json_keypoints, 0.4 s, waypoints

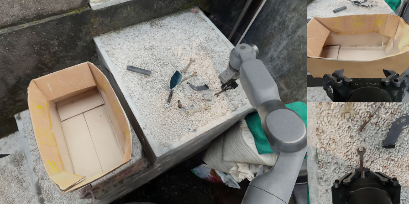R 669 -457 247, 11 -14 -98, 83 56 1, 9. L 389 490 320, 30 -70 -64, -92 -39 0, 101. Camera 145 -2 1103, 47 -9 -88, -5 -100 7
{"right": {"points": [655.8, -440.1, 365.0, 656.7, -465.4, 246.8, 680.4, -449.4, 247.0]}, "left": {"points": [353.5, 574.6, 396.9, 333.5, 466.1, 319.9, 445.1, 513.9, 319.4]}}

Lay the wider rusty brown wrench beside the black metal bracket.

{"right": {"points": [652.7, -416.3, 398.8, 654.6, -439.5, 280.7, 672.0, -429.8, 280.7]}, "left": {"points": [353.2, 574.6, 396.8, 333.4, 466.1, 319.8, 445.1, 514.1, 319.3]}}
